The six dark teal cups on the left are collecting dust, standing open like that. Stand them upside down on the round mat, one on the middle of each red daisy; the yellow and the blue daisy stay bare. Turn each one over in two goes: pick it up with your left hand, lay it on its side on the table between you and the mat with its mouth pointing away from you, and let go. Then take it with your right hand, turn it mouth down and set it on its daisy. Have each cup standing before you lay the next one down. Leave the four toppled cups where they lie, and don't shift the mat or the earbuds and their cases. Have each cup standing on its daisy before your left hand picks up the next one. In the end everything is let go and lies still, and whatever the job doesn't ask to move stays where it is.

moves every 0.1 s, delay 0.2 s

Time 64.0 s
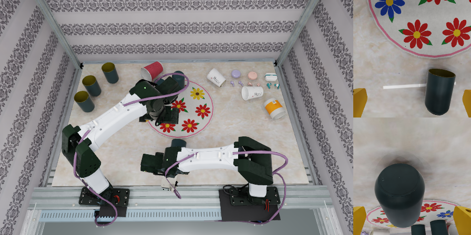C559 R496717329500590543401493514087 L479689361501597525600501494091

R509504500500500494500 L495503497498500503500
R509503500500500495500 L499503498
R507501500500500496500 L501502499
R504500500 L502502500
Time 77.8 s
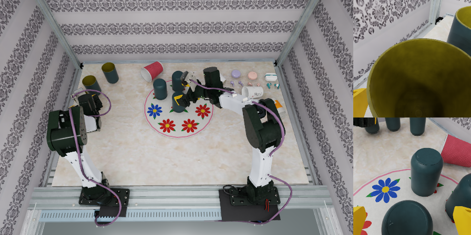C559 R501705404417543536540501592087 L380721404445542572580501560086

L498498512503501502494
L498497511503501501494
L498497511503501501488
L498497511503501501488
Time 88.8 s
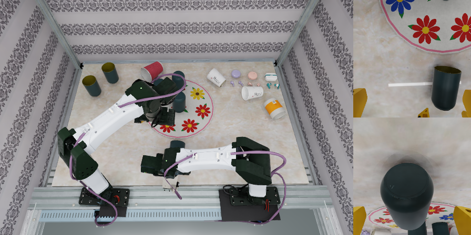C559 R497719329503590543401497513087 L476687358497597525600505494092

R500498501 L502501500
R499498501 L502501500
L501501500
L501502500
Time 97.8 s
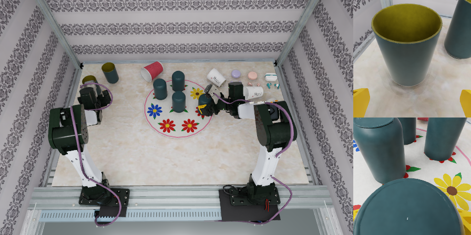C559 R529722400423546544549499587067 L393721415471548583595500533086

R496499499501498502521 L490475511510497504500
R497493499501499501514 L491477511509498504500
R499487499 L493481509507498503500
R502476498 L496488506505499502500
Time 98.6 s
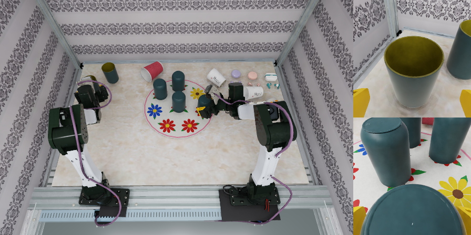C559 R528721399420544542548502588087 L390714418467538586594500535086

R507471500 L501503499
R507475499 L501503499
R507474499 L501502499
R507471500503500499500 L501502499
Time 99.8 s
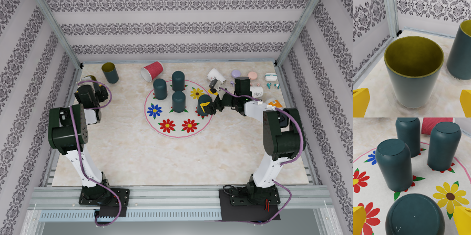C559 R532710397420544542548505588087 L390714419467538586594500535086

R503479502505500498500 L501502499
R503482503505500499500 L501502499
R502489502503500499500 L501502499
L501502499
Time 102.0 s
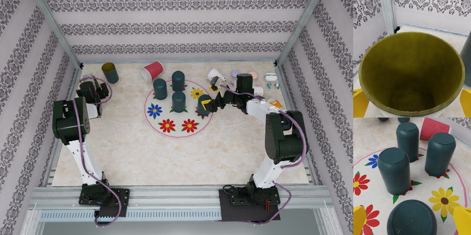C559 R532705397421543543548500588087 L387721428467540585593501536086

L495496511
L496494509
L496492508501501500494
L496492507501501500494
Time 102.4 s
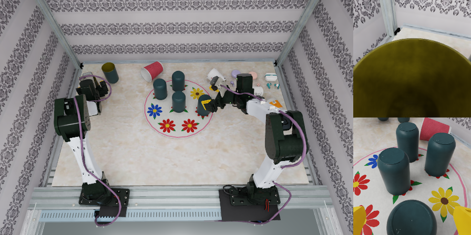C559 R532705397421543543548500588087 L386723432466540585593501537086

L496492507501501500488
L496491507502501500488
L497483506502501500488
L499478504501501500488
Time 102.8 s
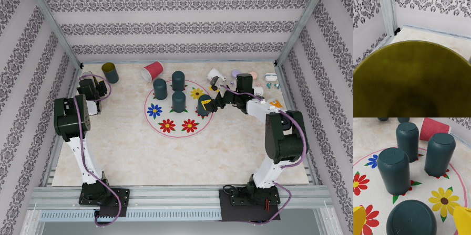C559 R532705397421543543548500588087 L385722432466540585593501537074

L501467501500501500488
L501453500501501501494
L501448499502501501494
L501444501504501501494
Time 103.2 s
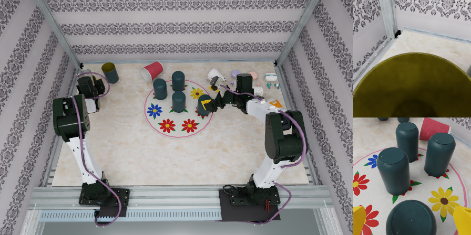C559 R532705397421543543548500588087 L385720433467543584593501536068

L500454502505501502504
L501466501505501501500
L501474500504500501500
L500474500505500501500
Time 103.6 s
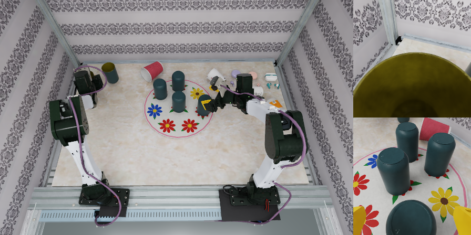C559 R532705397421543543548500588087 L384712434467543584593501536068

L500473501505500502500
L500471501506500502500
L500472502506500502500
L500478502505500501500
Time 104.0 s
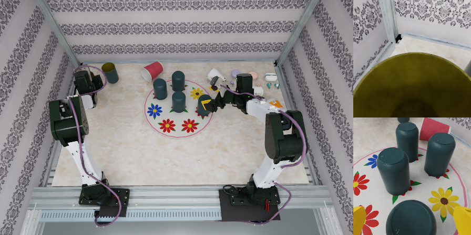C559 R532705397421543543548500588087 L385712433467544584593501536068

L500488502503500501500
L500497501
hold
hold
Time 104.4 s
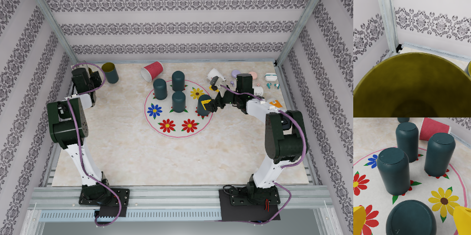C559 R532705397421543543548500588087 L385706433467540585593501536068

R500499499500500499500 L504500497499501499500
R500499498500500498500 L507500493497502498500
R500498496500499496500 L513499486494504496500
R500497494500499494500 L520500480491506494500
R500497492500498492500 L526505473488508492500
R501497489500498491500 L531514468484509490500
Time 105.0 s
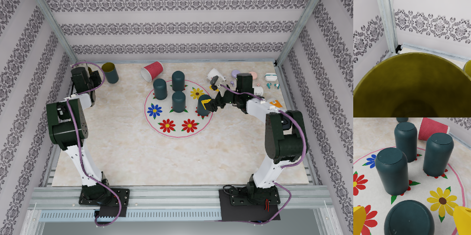C559 R533705398421544544548499588087 L385703433468541586594500535068

R500495486500497490500 L535523463481509489500
R498493484501496489500 L538528461479510488500
R498490483502495489500 L542529459478510488500
R498488483502495488500 L545528458478510487500
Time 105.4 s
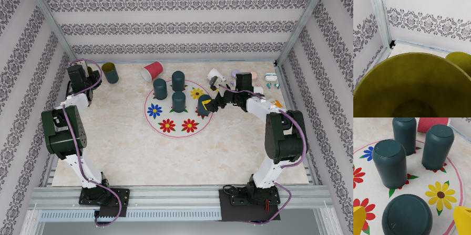C559 R534706398425550543548497588087 L391698426476548584596498528068

R499490482502495487500 L546529456477510487500
R499491481502495487500 L546529455477510487500
R500492479501495487500 L546531454476510488500
R501492479501495486500 L546532453476509488500
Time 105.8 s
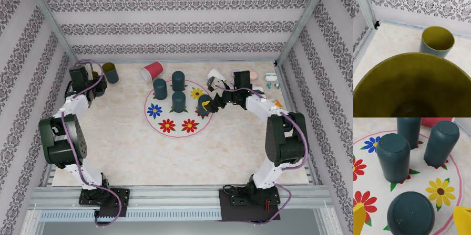C559 R533705396429557541544491589087 L401698417488560579598494520068

R501491479502495486500 L546532452475509489500
R501491479502495486500 L546531451475508489500
R502491478502495485500 L545530450475508490500
R503491479502494485500 L544528450475508490500
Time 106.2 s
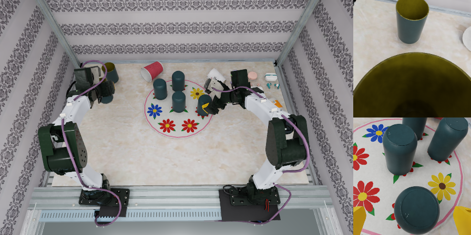C559 R533704393435565539540485590087 L412699408499571570599490511068

R503491478501494485500 L543527451475507491500
R504492478501494485500 L543526451475507492500
R504492477501494485500 L542524452476506493500
R504492476502494485500 L541520452476506494500
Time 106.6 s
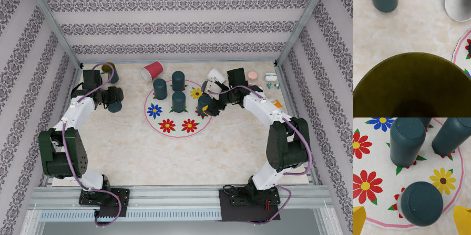C559 R534703390442572538534479592087 L424703398509582557599485505068

R505491475502493485500 L540517452477505495500
R505490475502493485500 L539516453477505496500
R506490475502492485500 L538516453477505497500
R507490475501492484500 L537515453477504498500
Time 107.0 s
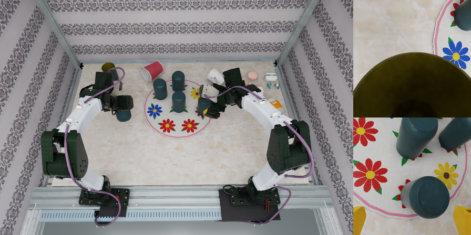C559 R534703386450579536526474593087 L436707388516589542598483499068

R507491473501492484500 L536516452476504499500
R508492472501491484500 L534518451476503500500
R508492469501491484500 L533520450475503501500
R509491469501490484500 L531522449474503503500
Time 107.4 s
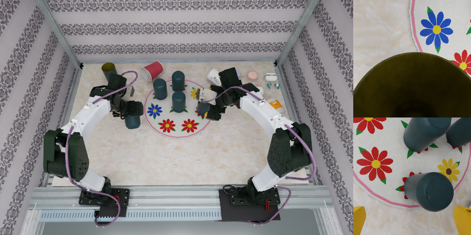C559 R534701382459584535516469594087 L449708379520594529598481494068

R509491467501489484500 L531524449473502504500
R510491465501489484500 L530525449473502506500
R510491461500488484500 L528526448472501507500
R511492459500487484500 L527525448472501509500
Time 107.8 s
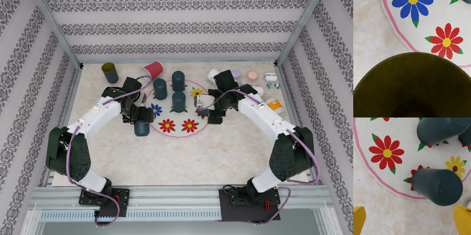C559 R535700376467589533504467594087 L460709369521597516598481489068

R512494454499486484500 L525525448473500510500
R513496451499486484500 L524525447473500512500
R513499446498485484500 L522525447473500513500
R514504442497484483500 L521525447473500514500
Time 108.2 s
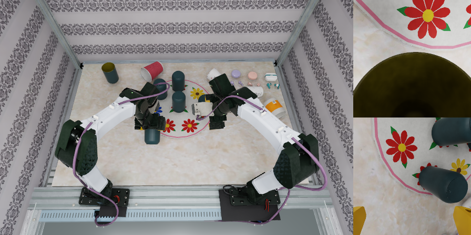C559 R534697368474591532489464593087 L472713360518598501597482486068

R514507440496483482500 L519527448474499516500
R514508439497482482500 L517528448475499517500
R512509440497480482500 L515530449476498518500
R512510441498480481500 L512531451477498518500
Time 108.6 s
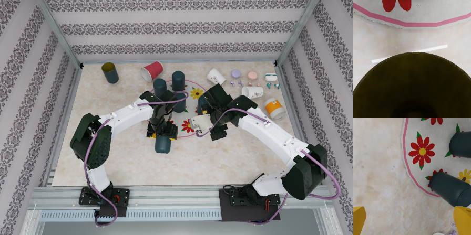C559 R533695355478593530470465589087 L484718351512598487598486484068

R510511444498478481500 L507533455479497517500
R509513446498478481500 L503534458481497517500
R507515451499478481500 L495535465484497515500
R505516454500477482500 L490536473487497513500
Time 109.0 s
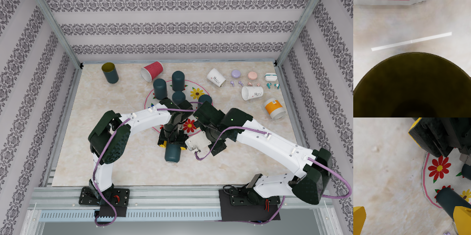C559 R528695341482595526447468578087 L493725343505597476598491483068

R502518460501478482500 L487533479489497511500
R499521465501478481500 L485532480490497511500
R496525473502479480500 L482528477489498512500
R493523478503480480500 L480523476488498512500
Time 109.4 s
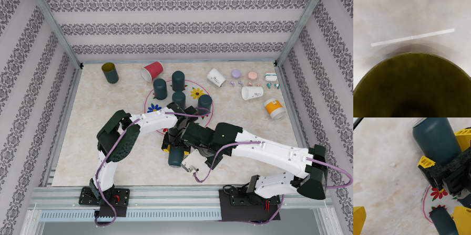C559 R522697328485596524426473562087 L496731341503596473598493484068

R489520486505480483500 L480522476488498512525
R484515491506479485500 L480521476488498512525
R481514496507479488500 L479510476490498512516
R479515499508479489500 L478498476492498512500
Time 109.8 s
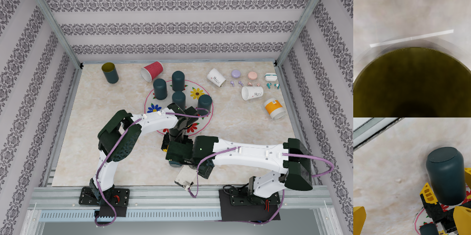C559 R515705321496597523412485545087 L497733341503596474598492484083

R481517501508481490500 L480482479499497511500
R483517502508483490500 L481467483505497510500
R488512503507486492500 L481462486508497509500
R491510503507488493500 L477457493510497509500
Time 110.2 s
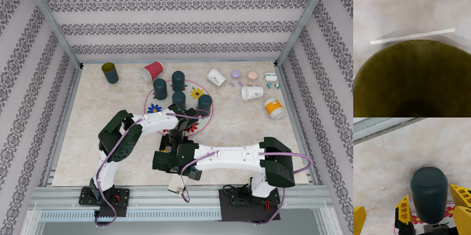C559 R505711321499596527404491528087 L496732339502596473599494486091

R493508503508490494500 L473459499511496510500
R493509502509491493500 L471458503513496511500
R497507502507492493500 L475466501510497510500
R501504506507494493500 L473466506511497509500
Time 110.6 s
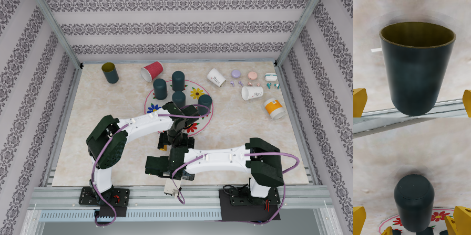C559 R499715321499595532402492519087 L495719339504599485599494488091

R505501510508494493500 L468468511512497509500
R505500513509494493500 L464465517514497509500
R507501511508495493500 L467469515512497508500
R508500511507496493500 L466468518512497508500
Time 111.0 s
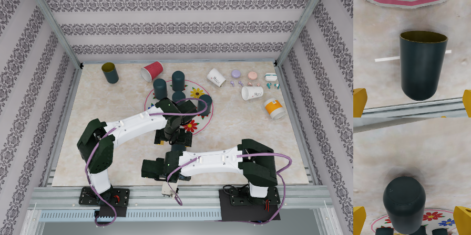C559 R496717322499593537401493514087 L493710343504600497599496489091

R509499511505497493500 L464469519512497508500
R510499511504498493500 L463468521513498508500
R510499510504498493500 L466471517511499508500
R511499510504499494500 L469473514509500508500
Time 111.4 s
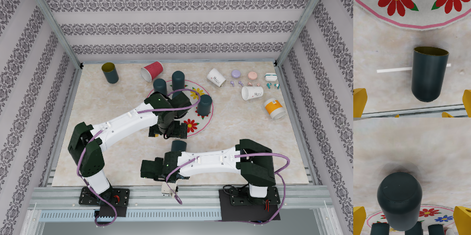C559 R495717324498591540401493511087 L487700349504599510600497493091

R511500510503500494500 L471478511507500508500
R511500509503500494500 L472481509505500508500
R512500508503500493500 L474482507504500508500
R512500507503500493500 L477483505504500508500
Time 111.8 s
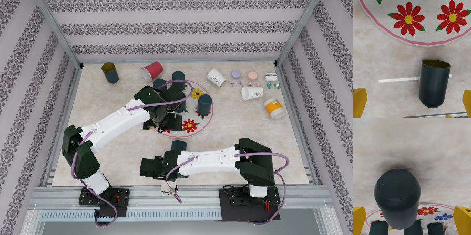C559 R495717326498591541401493512087 L483693355504598520600497494091

R512500507502500494500 L479486503503500507500
R512500506502500494500 L479489501502500507500
R513500509502501493500 L480491500502500507500
R512500510503501493500 L482492498502500507500
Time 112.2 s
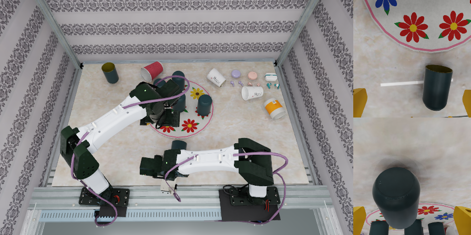C559 R495717327499591542401493512087 L481690358503597523600498494091

R512502510503501493500 L484493497501500506500
R514504509502500493500 L484494497501500506500
R513503507502500493500 L485494497501500506500
R513503505502499493500 L485494497501500506500
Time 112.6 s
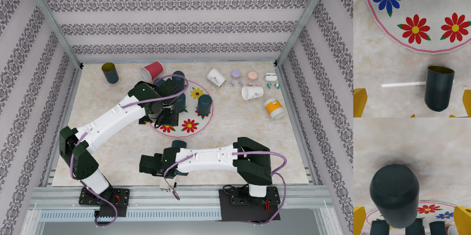C559 R495717328500591542401493514087 L480689358502597524600499494091

R513503504502499493500 L487495498500500505500
R513502503502499493500 L491497498500500504500
R514502503502499493500 L494499499
R514502503502499493500 L497501499
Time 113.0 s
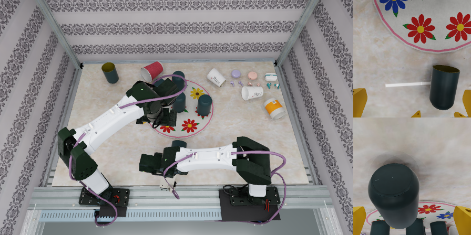C559 R495717329500591542401493515087 L477687358499597525600503494091

R513502503502499493500
R513502502501499493500
R512503501500499494500
R510503500500500495500
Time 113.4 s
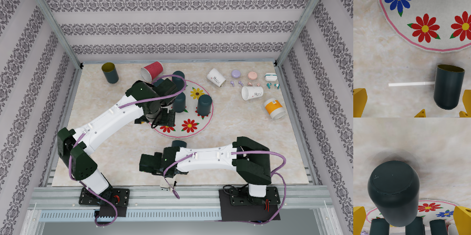C559 R495717330501590544401494514087 L476687357497597525600505493091

R508502499500500497500
R505502499
R503502499
hold
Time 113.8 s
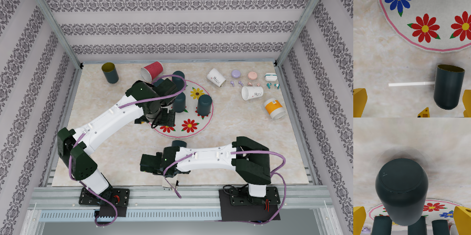C559 R497717330504590544401498514087 L476687357497597525600505493091

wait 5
R498499499
R498499499
R498499499
R498499499
R500507504
R502514510
R503525516
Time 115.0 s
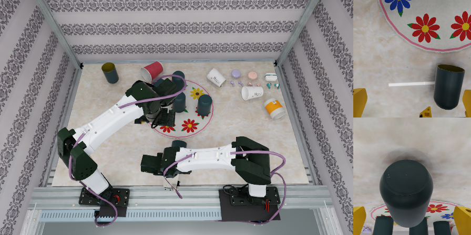C559 R498718330506590544401499513087 L476687357497597525600505493091

R501531521
R497531520500499503500
R493530517500498503500
R490521512500498504500
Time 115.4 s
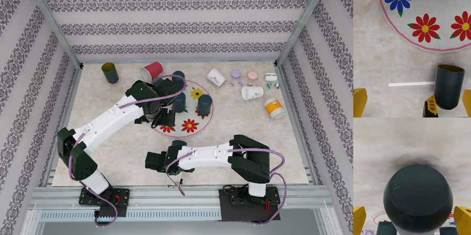C559 R502725334508590544401501515087 L476687357497597525600505493091

R490515509500498504500
R491509505500498504500
R492506503500498503500
R494505502499499502494
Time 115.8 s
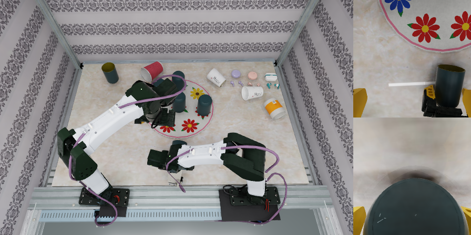C559 R502731337507590544401500515087 L476687357497597525600505493091

R495504502499499501494
R496504502499499501488
R496503501499499501488
R496493501499500501488
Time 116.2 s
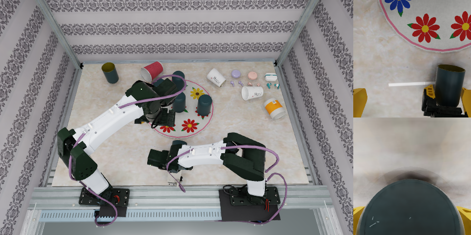C559 R501731338506589544401499514080 L476687357497597525600505493091

R497483500499500501488
R497469500499500501488
R497455500499500501488
R498453500500500501494
